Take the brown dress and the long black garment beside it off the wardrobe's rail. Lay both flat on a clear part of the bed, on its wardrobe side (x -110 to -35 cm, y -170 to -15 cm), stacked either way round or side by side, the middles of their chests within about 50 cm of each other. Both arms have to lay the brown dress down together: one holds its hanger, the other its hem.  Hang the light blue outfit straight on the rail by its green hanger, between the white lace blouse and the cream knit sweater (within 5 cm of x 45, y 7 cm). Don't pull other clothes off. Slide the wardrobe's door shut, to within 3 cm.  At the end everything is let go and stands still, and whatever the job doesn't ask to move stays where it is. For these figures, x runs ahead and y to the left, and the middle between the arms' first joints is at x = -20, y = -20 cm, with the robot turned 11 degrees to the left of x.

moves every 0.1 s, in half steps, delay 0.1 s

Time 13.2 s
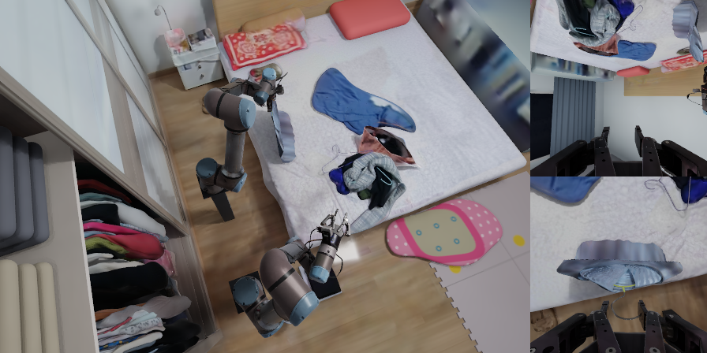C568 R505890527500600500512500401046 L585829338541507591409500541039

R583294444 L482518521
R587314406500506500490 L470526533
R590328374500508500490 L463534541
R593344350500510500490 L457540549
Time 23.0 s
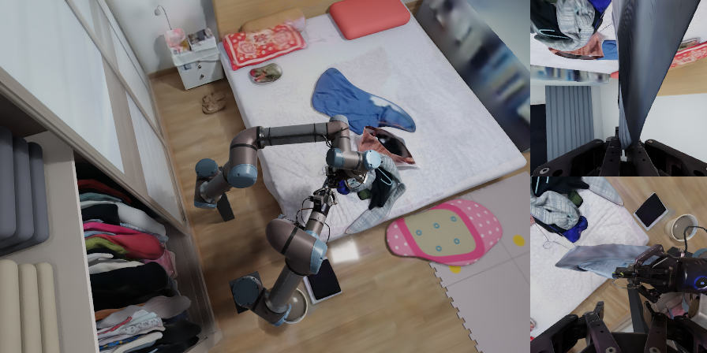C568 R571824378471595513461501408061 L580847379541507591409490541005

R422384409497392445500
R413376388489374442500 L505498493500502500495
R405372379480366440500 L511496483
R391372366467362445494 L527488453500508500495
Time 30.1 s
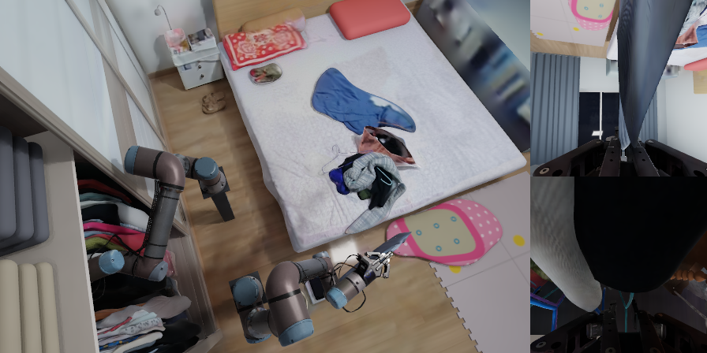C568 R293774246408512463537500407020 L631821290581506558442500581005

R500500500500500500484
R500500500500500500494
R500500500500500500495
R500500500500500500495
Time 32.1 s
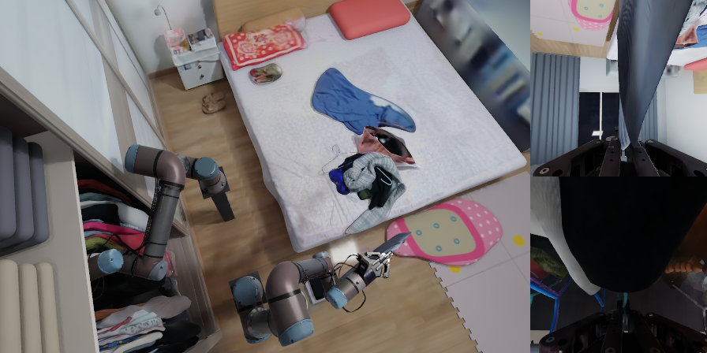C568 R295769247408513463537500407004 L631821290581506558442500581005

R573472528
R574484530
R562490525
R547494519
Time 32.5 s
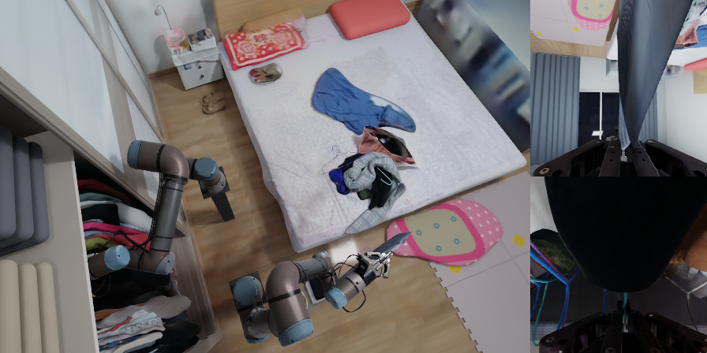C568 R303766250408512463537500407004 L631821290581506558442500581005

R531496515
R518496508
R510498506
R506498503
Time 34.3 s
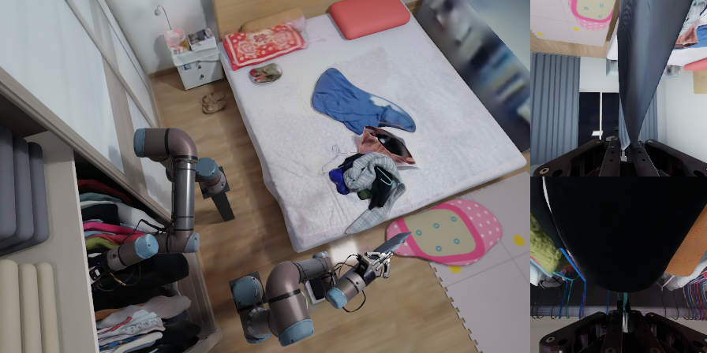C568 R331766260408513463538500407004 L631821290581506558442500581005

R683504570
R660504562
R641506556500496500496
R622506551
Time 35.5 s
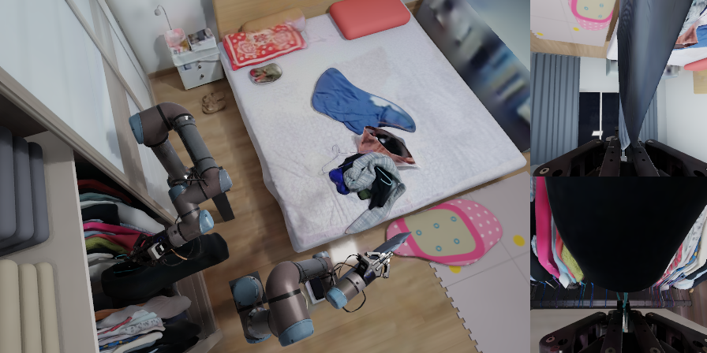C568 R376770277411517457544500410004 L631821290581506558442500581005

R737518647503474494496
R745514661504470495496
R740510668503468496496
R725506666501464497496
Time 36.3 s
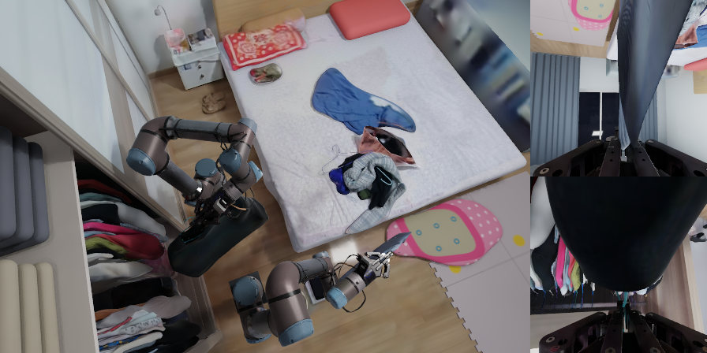C568 R431775310427523436566499425004 L631821290581506558442500581005

R711510657503442498496
R715510655502436499496
R718510653502430499496
R718512653502426499496
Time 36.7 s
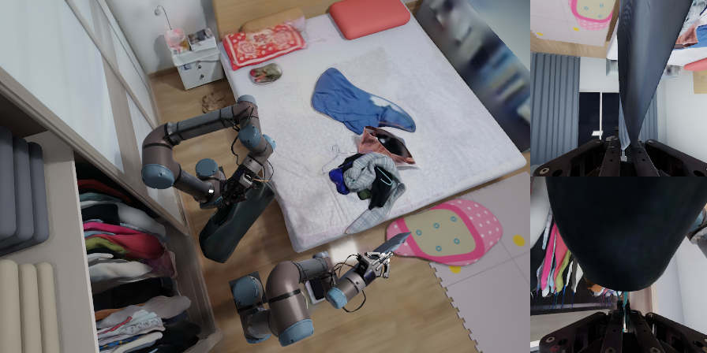C568 R460776331447525419584500446004 L631821290581506558442500581005

R720512652502422499496
R714516658502418499496
R710518664502414499496
R698522676502410499496
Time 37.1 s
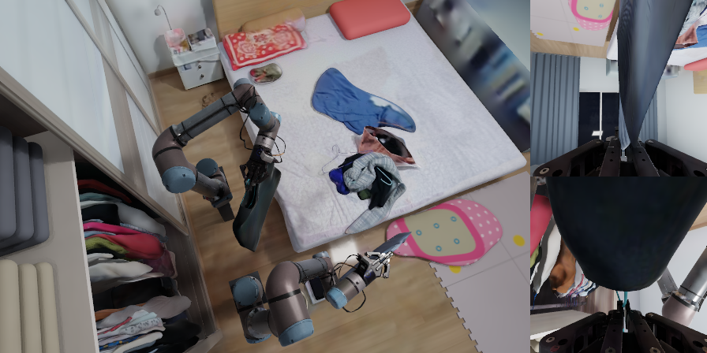C568 R486778349477526406597499476004 L631821290581506558442500581005

R688526686502408499496
R675532700500406500496
R665538710500404500496
R656542718500402500496
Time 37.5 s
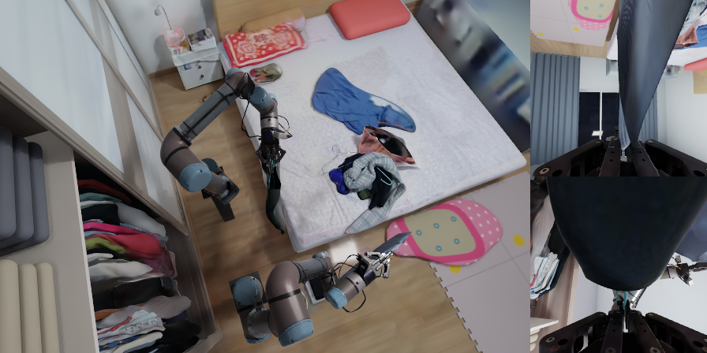C568 R509781371515526405599499515004 L631821290581506558442500581005

R648544724500400500496
R639544729500402500496
R630544734497404499496
R614544738497408499496
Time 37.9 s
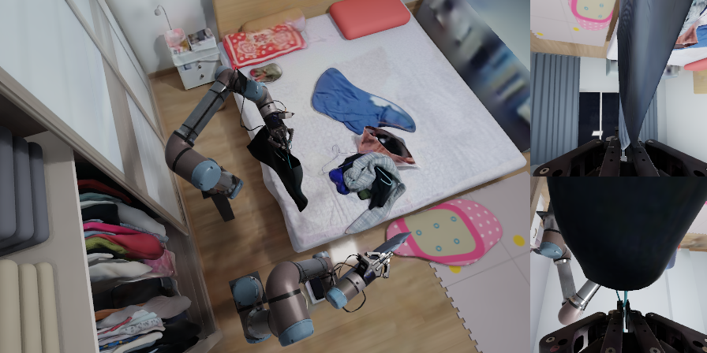C568 R527787397552527419584499554004 L631821290581506558442500581005

R603542743496412497496
R583542747497420495496
R567540751496426493496
R551538748497432490496
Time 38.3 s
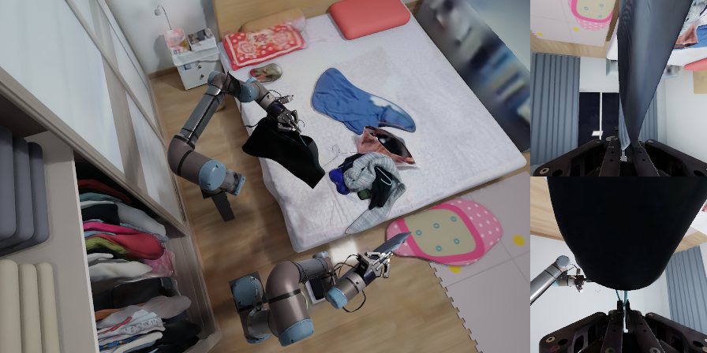C568 R539792427578526442560499580004 L631821290581506558442500581005

R539536746497438490496
R530534731497444490496
R524532716497450490496
R521528694495454491496
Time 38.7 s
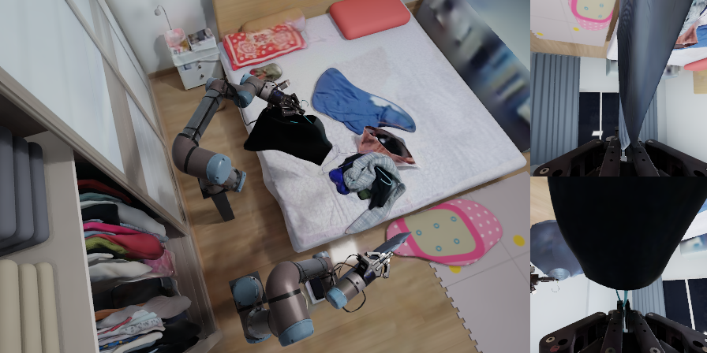C568 R544797456591522464537498593004 L631821290581506558442500581005

R518528680495458491496
R517528678496458493496
R516530686498458492496
R510536707498456492496
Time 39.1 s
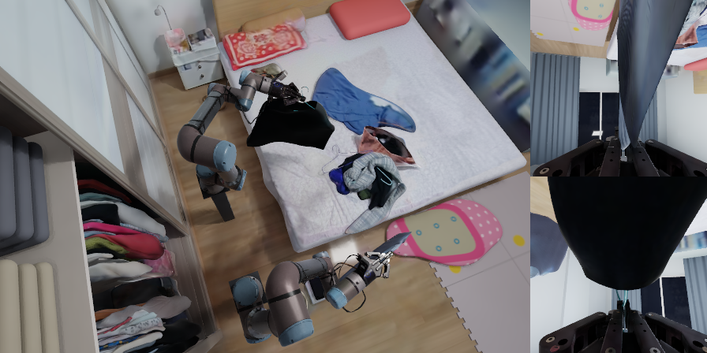C568 R546800476596519478522498597004 L631821290581506558442500581005

R507542730500454491496
R493548755501452490496
R483552775504454491496
R468556783507458492496
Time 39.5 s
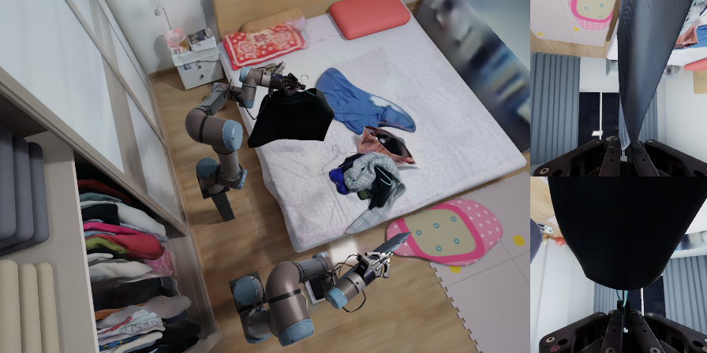C568 R547803500598517494506498600004 L631821290581506558442500581005

R454560780508464493496
R441560769509472495496
R432560760510476497496
R427558751512480498496
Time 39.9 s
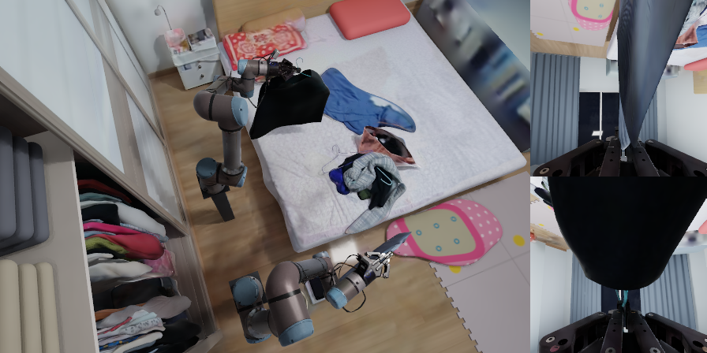C568 R542810533599514509492494599004 L631821290581506558442500581005

R425556748513484499496
R429552730513486499496
R432548712512488500496
R442542679509490500496
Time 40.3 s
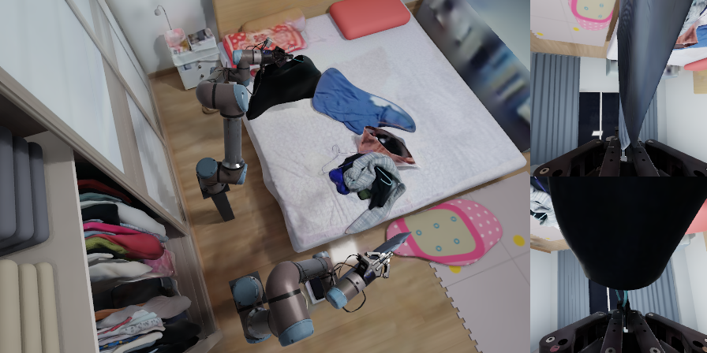C568 R534816559598513516485490598004 L631821290581506558442500581005

R450536653507490501496
R463528614504492500496
R474522585504494500496
R483516555
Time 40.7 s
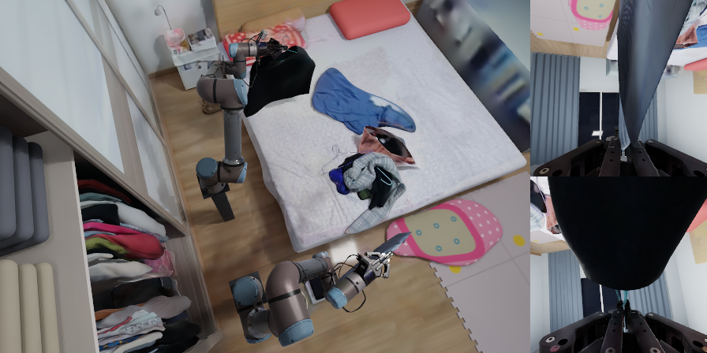C568 R527820579597512521481486597004 L631821290581506558442500581005

R491510533
R495508519
R499504510
R498504505
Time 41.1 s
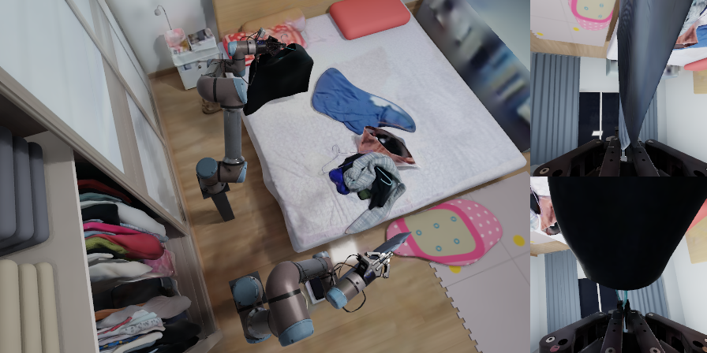C568 R526821583597512522480485597004 L631821290581506558442500581005

R500504504
hold
hold
hold
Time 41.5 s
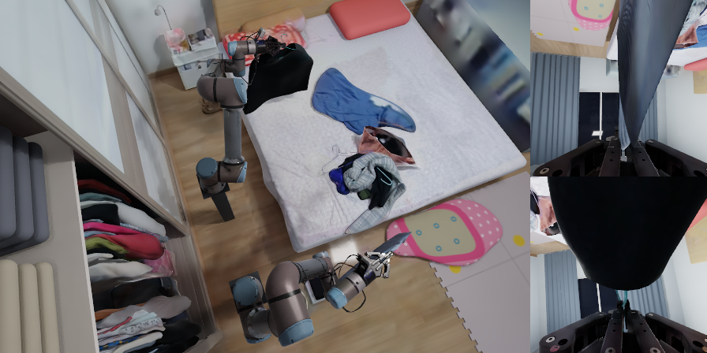C568 R526821583597512522480485597004 L631821290581506558442500581005

hold
hold
hold
hold
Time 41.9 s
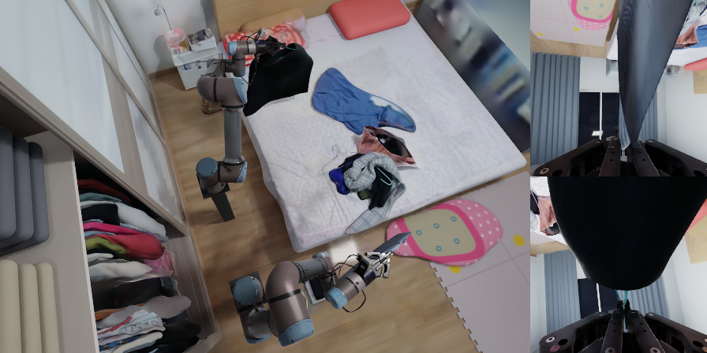C568 R526822584597512522480485597004 L631821290581506558442500581005

hold
hold
hold
hold
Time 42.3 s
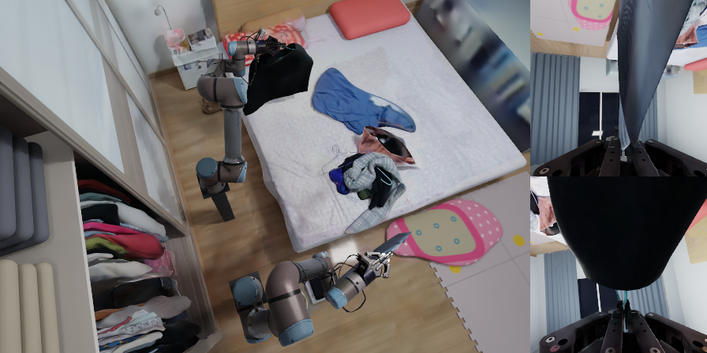C568 R526822584597512522480485597004 L631821290581506558442500581005

hold
hold
hold
hold
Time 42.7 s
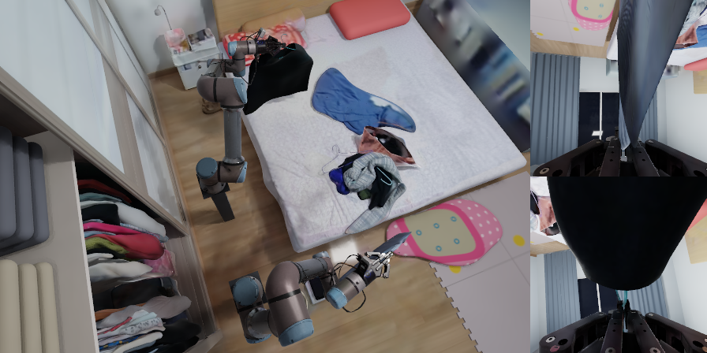C568 R526822584597512522480485597004 L631821290581506558442500581005

hold
hold
hold
hold
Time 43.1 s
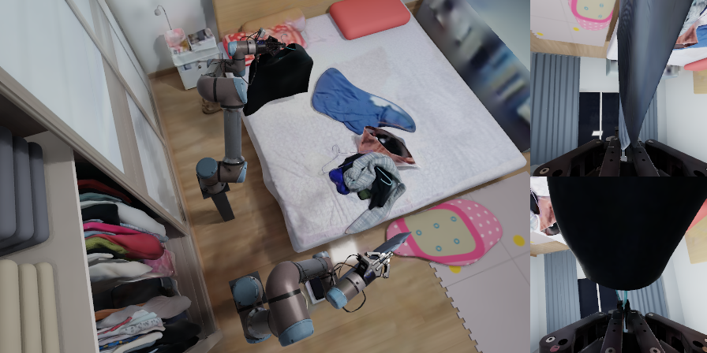C568 R526821583597512522480485597004 L631821290581506558442500581005

hold
hold
hold
hold
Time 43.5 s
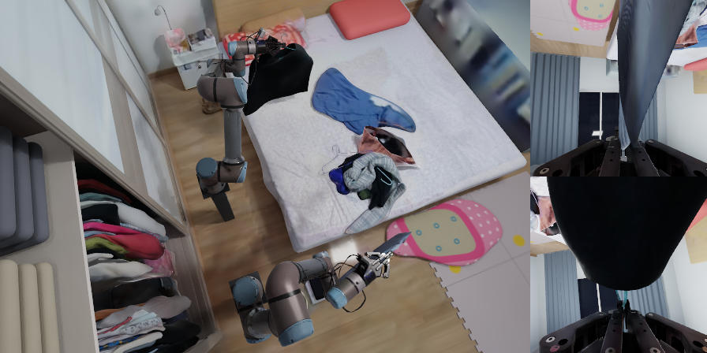C568 R526821583597512522480485597004 L631821290581506558442500581005

hold
hold
hold
hold
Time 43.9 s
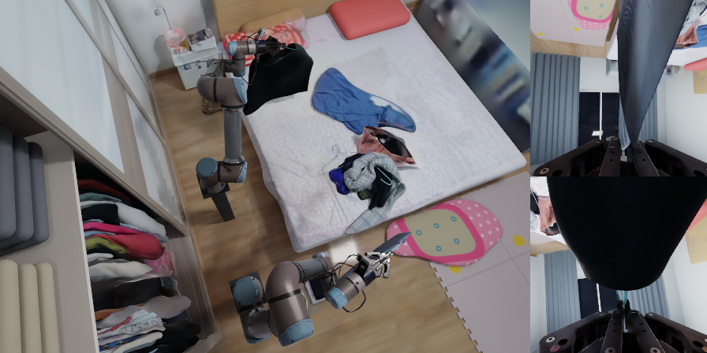C568 R526821583597512522480485597004 L631821290581506558442500581005

hold
hold
hold
L491498509500498500495
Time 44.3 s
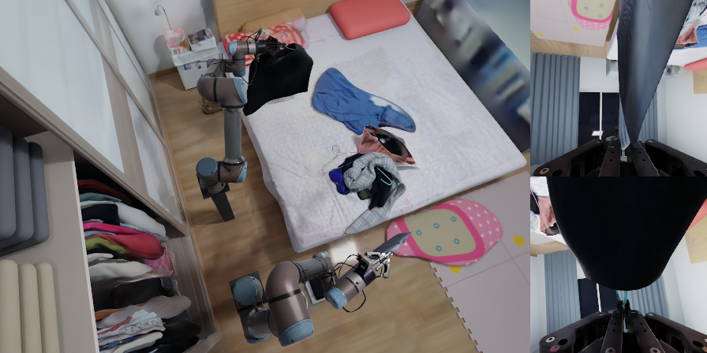C568 R526821583597512522480485597004 L631821290581506558442500581005

L483494519498494501495
L460486547498486501495
L437480572497478502495
L404470608497468502495
L379464636496458505495
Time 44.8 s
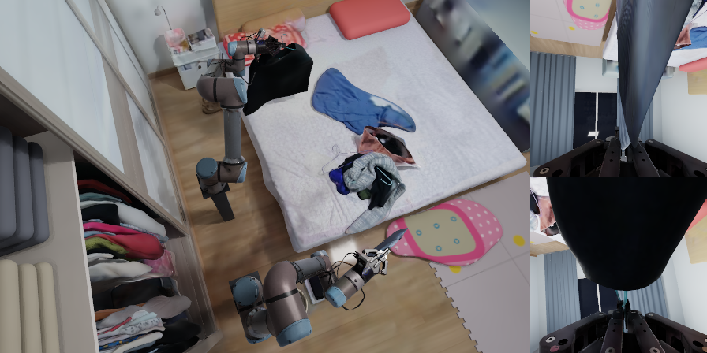C568 R526821583597512522480485597004 L626819296577507563437500578005

R500508496 L356456660494452506495
R501516493503500501496 L341452675494446506495
R502542483505500502496 L332450683493444504495
R503566473508500502496 L327448688493442504495
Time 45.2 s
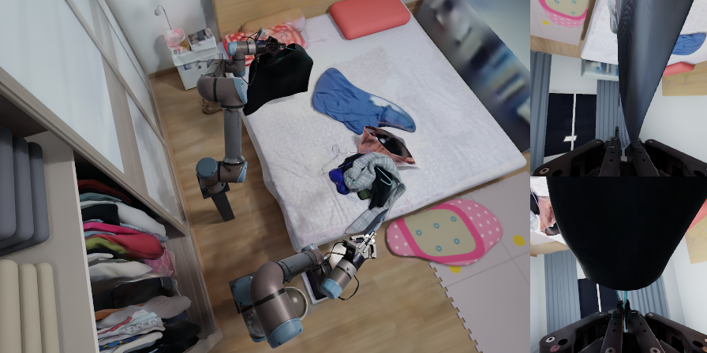C568 R526822583597512522480485597004 L611815313565510575424500565005

R505602460511500503496 L320448678493440504495
R508630448514500504496 L315446669493438504495
R511648430518500504496 L306444645493432504495
R514658414521500504496 L299442623490428503495
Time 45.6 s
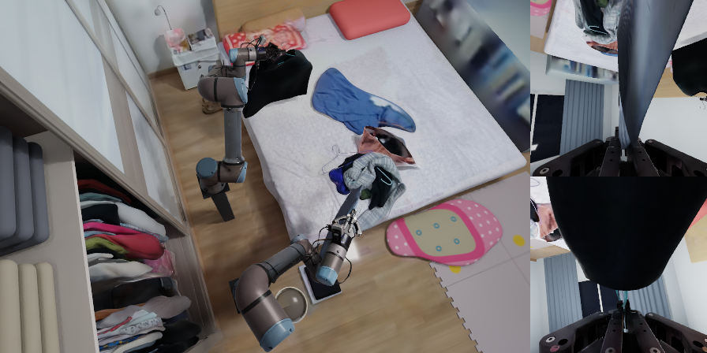C568 R527834578597512522480479596004 L587807337541513590409500542005

R518654389526500506496 L287438594492424502495
R522650371527500508496 L279434568491418500495
R527648352527500508494 L266432536491414500495
R531632334533500507493 L259430511490408499495
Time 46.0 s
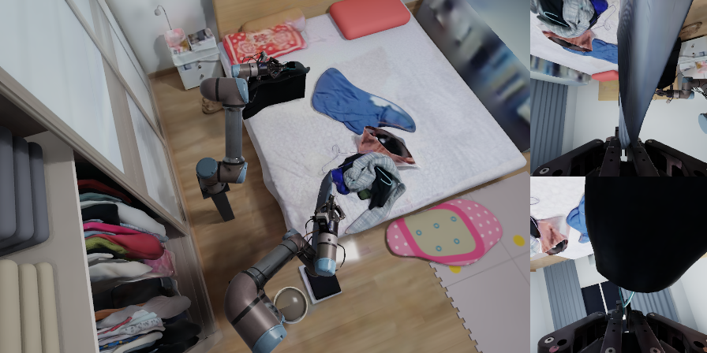C568 R529850567596512523481470594006 L565801348515517598401500515005

R533628326536500507494 L252428489490406499495
R534628323536500507495 L247428474491404500495
R533632326536500507495 L245426461493404499495
R533636328536500507495 L246428451494406501495
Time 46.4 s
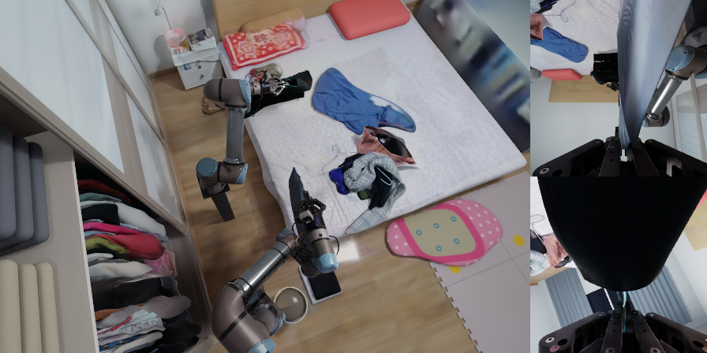C568 R533868544596511525482454587005 L532792348472522593404501471005

R530644337537500509495 L246428442496408500495
R531652341539500508495 L248430434498412501495
R529658347539500508495 L251434426498414501495
R528662349539500508495 L251438419500416500495
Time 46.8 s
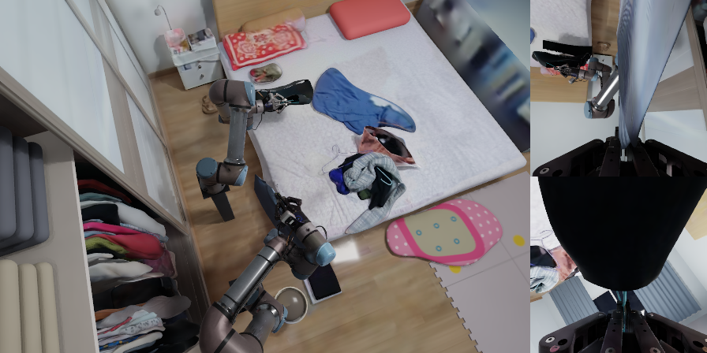C568 R537886525596510527484440579005 L501784341439524576422500437005

R527664352539500508495 L253442411500418500495
R527666352539500508495 L257446404501420502495
R527666352539500508495 L260450393501420502495
R526668353539500508495 L265454386501418502495
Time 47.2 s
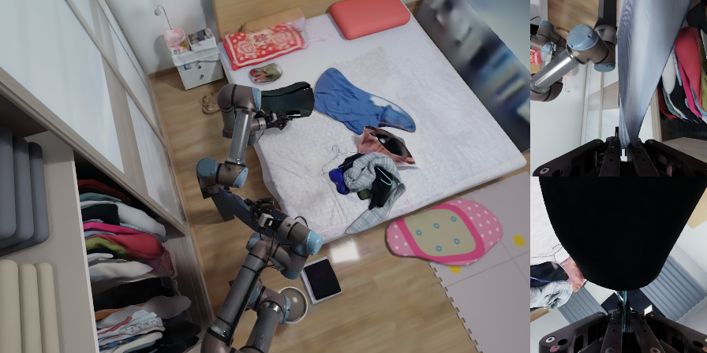C568 R541905507596509528487428568005 L471777331417524551448500415005

R525668356539500508495 L271458376501418502495
R524668358540500510495 L273462368501416502495
R524668363541500512495 L281468357499414503495
R523668368541502512496 L286474346499414503495
